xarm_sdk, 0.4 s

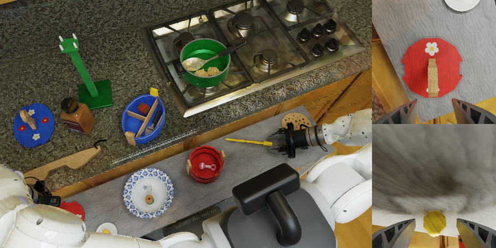R 271 -317 -95, 42 65 -63, -84 54 0, 40. L 339 520 33, 0 0 -100, -92 38 0, 36. Camera 1 194 977, 42 -20 -89, -43 -90 0
right.set_servo_cartesian([271.2, -316.9, -95.3, -180.0, 51.0, -122.6])
right.set_gripper_position(401)
left.set_servo_cartesian([339.4, 519.6, 32.6, -179.8, 0.1, -112.4])
left.set_gripper_position(361)

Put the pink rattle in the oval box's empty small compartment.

right.set_servo_cartesian([270.8, -317.0, -64.0, -180.1, 50.9, -122.6])
right.set_gripper_position(411)
left.set_servo_cartesian([331.4, 478.8, 32.6, -180.0, 0.3, -113.3])
left.set_gripper_position(285)
